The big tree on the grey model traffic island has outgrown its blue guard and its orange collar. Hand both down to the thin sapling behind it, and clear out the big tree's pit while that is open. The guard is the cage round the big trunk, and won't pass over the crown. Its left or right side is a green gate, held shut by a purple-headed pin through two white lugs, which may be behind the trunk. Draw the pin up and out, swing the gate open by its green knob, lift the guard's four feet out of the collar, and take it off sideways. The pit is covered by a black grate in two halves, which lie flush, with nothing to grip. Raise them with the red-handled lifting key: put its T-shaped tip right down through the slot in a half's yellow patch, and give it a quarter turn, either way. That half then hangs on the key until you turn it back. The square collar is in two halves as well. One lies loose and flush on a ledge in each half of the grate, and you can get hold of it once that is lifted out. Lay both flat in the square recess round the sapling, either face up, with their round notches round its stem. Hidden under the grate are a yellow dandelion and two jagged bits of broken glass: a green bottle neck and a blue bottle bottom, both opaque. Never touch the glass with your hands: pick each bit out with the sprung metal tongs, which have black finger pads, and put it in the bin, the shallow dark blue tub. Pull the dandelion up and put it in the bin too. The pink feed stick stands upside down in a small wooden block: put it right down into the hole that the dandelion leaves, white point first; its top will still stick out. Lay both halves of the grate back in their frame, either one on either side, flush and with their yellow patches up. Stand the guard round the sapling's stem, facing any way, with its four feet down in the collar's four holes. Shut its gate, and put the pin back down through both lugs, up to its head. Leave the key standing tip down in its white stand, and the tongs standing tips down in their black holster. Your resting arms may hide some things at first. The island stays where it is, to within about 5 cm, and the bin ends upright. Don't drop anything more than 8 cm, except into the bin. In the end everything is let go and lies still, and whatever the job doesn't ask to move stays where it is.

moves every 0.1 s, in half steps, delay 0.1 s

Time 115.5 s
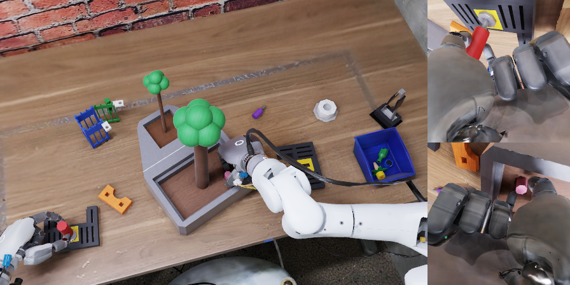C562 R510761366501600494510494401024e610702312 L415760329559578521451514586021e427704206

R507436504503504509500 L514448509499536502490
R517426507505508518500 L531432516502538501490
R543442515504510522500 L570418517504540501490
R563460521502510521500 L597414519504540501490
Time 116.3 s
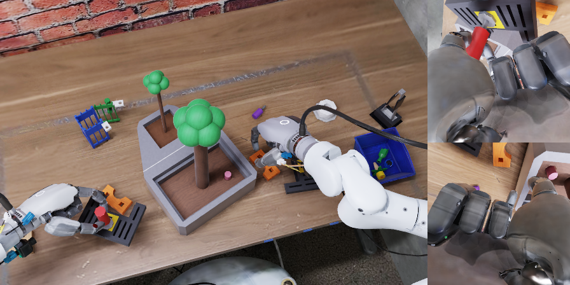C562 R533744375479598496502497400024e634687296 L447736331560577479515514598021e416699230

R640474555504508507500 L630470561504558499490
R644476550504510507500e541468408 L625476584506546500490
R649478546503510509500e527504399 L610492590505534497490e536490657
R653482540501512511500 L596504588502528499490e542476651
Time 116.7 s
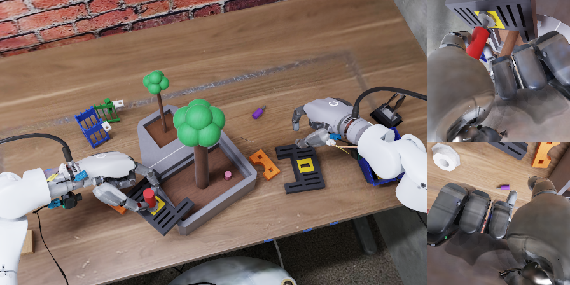C562 R558739385471596500498499400024e643678282 L472734344551577462547512588021e420701257

R650480537502510513500 L555524559502518501490
R646478536502510513500 L530530532502510501490
R641482533502510513500 L507520512
R629480531503510511500 L503504505e491486508
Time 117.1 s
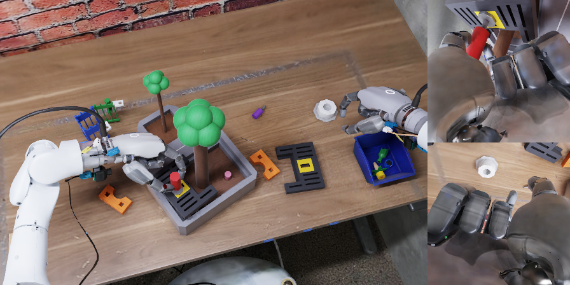C562 R585735391462592503493500400024e645680270 L479740351547577458554513583021e425699273

R598488522500508508500 L499494504e485484502
R569492515500506506500 L496500501
R534496506
R514498502 L500496500
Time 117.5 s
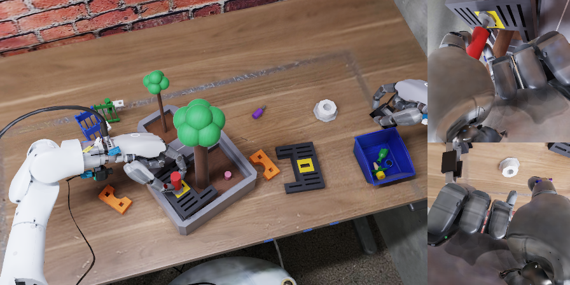C562 R599733395458590505488500401024e645681269 L479740352547577458554513583021e424698274

L501494502
L501496502
L499496502
L500496500
L502496501
L502496501
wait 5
L498500501500510500490
L497500503502520501490
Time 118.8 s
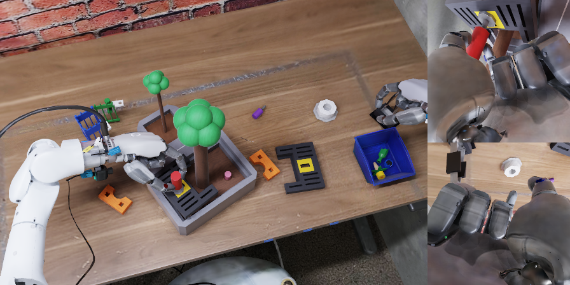C562 R599733394458590505489500401024e645681269 L479739351546577457556512582021e426697276

L500502508502514501490
L499502510
L497514503e499480518
L500518500e500480519
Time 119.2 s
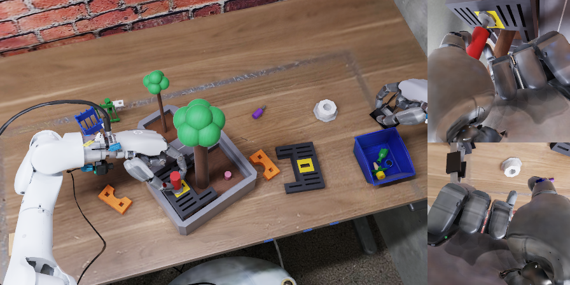C562 R599733394458590505489500401024e645681269 L480740352545577455560510579021e430694284

L495524496
L496526499
L499522502
L499520502
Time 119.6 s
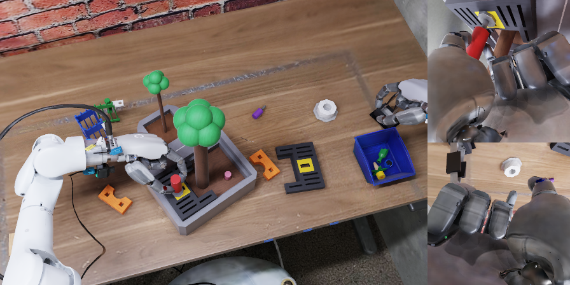C562 R599733394458590505489500401024e645681269 L479745352544578454561512578021e432692287

L499510502
hold
hold
hold
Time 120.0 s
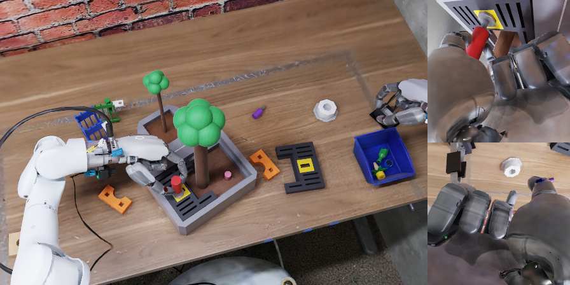C562 R599733394458590505489500401024e645681269 L479746352544578455561511579021e434692289

L503502503
L507500504
L507500504500492500490
L504500501500484500490e435526419
L499502491500468500490
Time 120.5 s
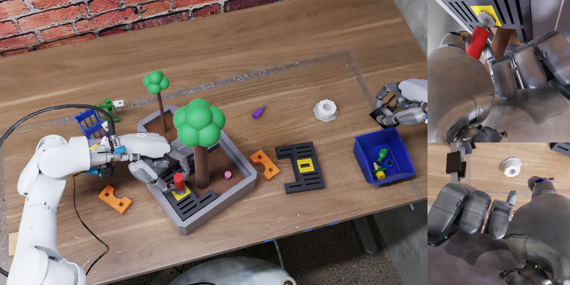C562 R599733394458590505489500401024e645681269 L480746354547578458556511582021e429693281

L499504489500456500490
L498502487500448500490
L498502487498448499490
L500502485498450499490
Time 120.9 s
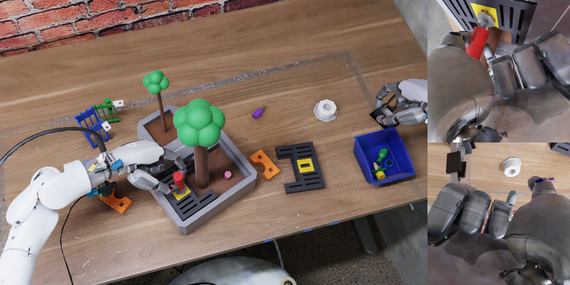C562 R599733394458590505489500401024e645681269 L480746354558578475525512596021e415697255

L502502488500450500490
L502502488500450500490
L502502488500450500490
L502502488500450500490
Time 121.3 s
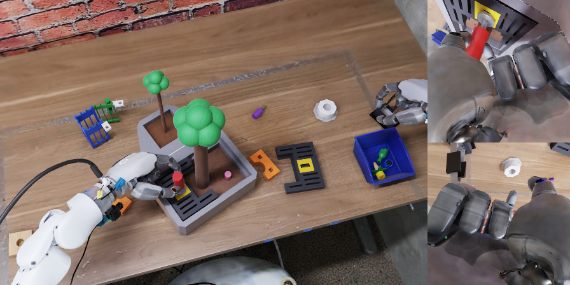C562 R599733394458590505489500401024e645681269 L480746354563577498489511599021e412696235

L502502488498448499490
L504502489498448501490
L503500490499450502490
L505500491500450500490
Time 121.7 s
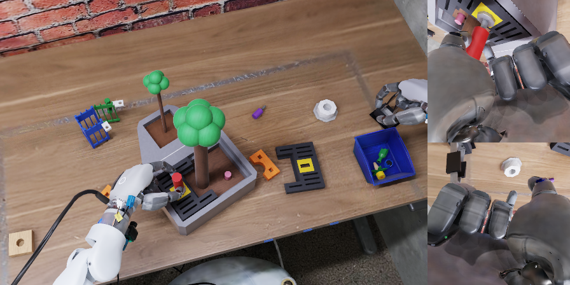C562 R599733394458590505489500401024e645681269 L480746353559578521455511588021e416700223

L506500494501450498490
L506500494499456498490
L506502494499462498490
L507500496501478498490
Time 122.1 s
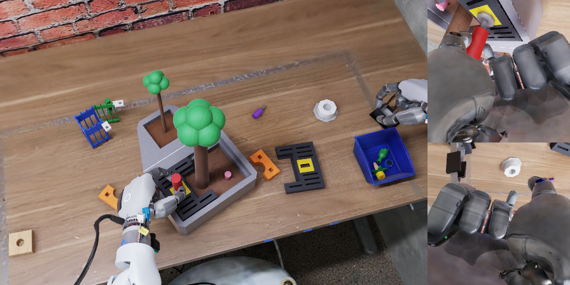C562 R599733394458590505489500401024e645681269 L479746352550578538429511569021e426709220

L507500496500494500490
hold
hold
hold
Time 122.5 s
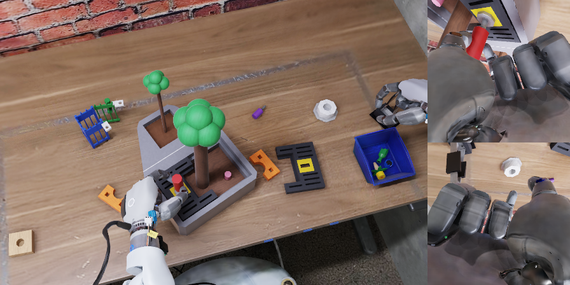C562 R599733394458590505489500401024e645681269 L480746352549578540427511567021e430713220

hold
L502498501
L502494501
L502488501
L500482500
L499474502
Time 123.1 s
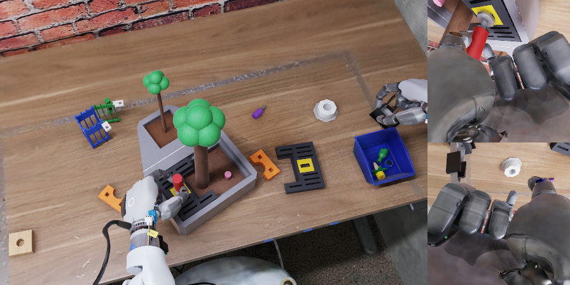C562 R599733394458590505489500401024e645681269 L480745352549578539427512568021e430712220

L499468504
L499476504
L497486503
L498496501
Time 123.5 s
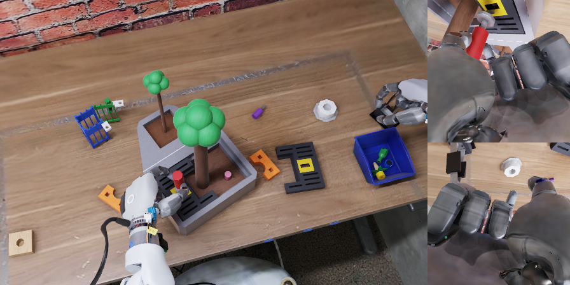C562 R599733394458590505489500401024e645681269 L480741352549578539427512568021e430712221

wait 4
L511488493500502500490
L526478485500506500490
L562474467500514500490
L590478452500522500490
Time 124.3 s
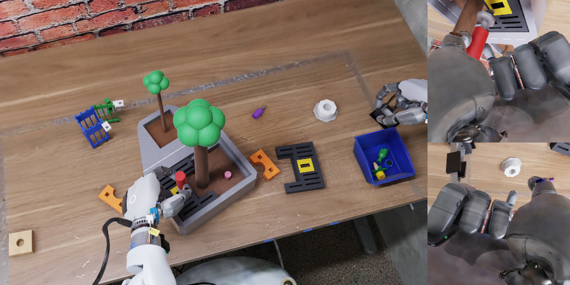C562 R599733394458590505489500401024e645681269 L485737349550578538430511570021e430712223

L618488455498524499490
L629496468498522501490
L641500497500520500490
L642504520501516498490
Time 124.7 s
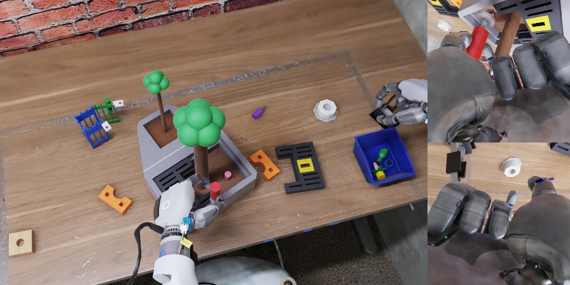C562 R599733394458590505489500401024e645681269 L508736344554579530440511579021e434715231

L633516545500516500490
L627522558499518502490
L614526572501518502490
L610526579501520502490
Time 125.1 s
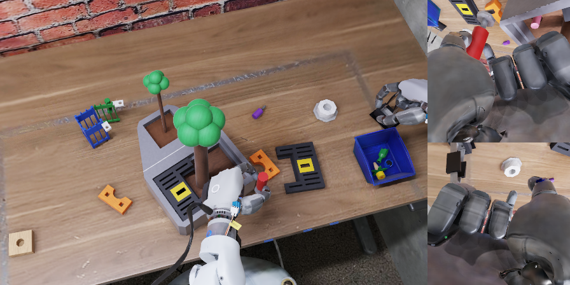C562 R599733394458590505489500401024e645681269 L530739352557579524448511585021e445721247

L602534583499520502490
L597534586501520502490e558488583
L584540580501518504490
L575544571499518504490
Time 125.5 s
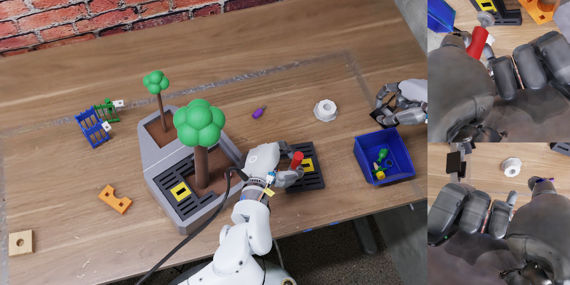C562 R599733394458590505489500401024e645681269 L553746369559579516462510592021e457720263

L546546548499512502490
L522544525
L504530507
L502512501
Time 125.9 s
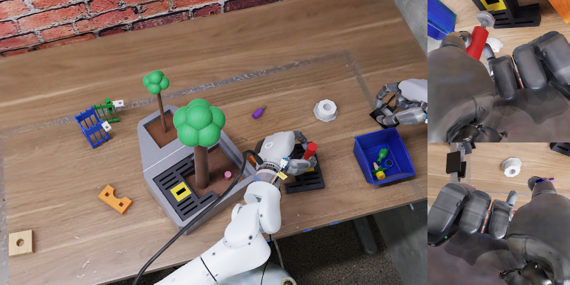C562 R599733394458590505489500401024e645681269 L559754376559580512466510594021e462718270

L502502499
L503502497
L502504499
L502504499
L502502499
hold
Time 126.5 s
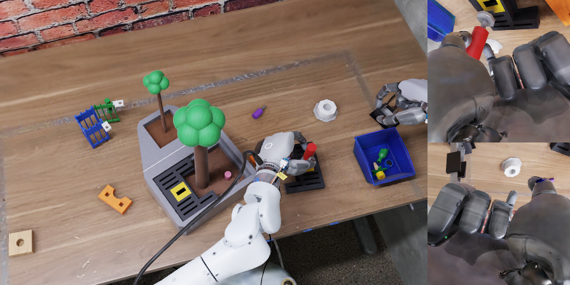C562 R599733394458590505489500401024e645681269 L559754376559580512467510594021e462718270

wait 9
L501502498
L502502499
L502508501
L500510500
L499514498
L500514500
L500516500
